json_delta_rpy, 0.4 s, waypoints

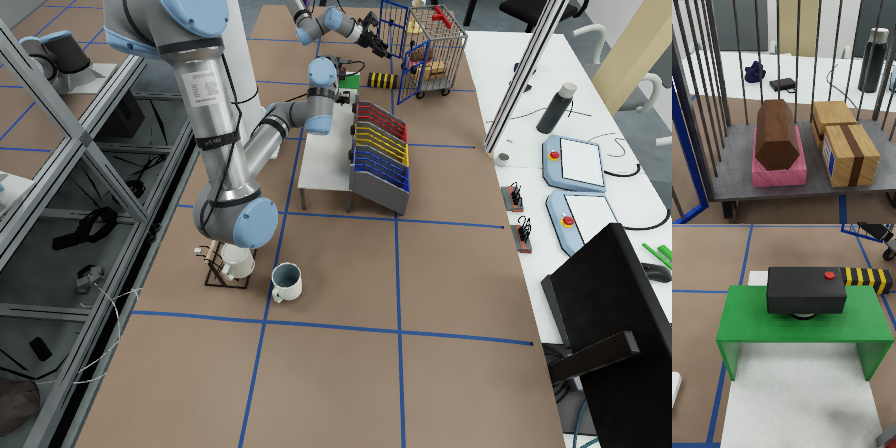R 343 -80 245, 1 64 -77, 100 -1 0, 78. L 572 443 150, 84 15 -53, 18 -98 0, 77. Camera 436 -1135 1007, -4 57 -82, 100 7 0

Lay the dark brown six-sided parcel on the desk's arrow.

{"right": {"position": {"x": -0.1, "y": 0.0, "z": 0.0}}, "left": {"position": {"x": 128.1, "y": 44.4, "z": -33.5}, "rotation": {"roll": 0.9, "pitch": -3.5, "yaw": 4.1}, "grip": 0.93}}
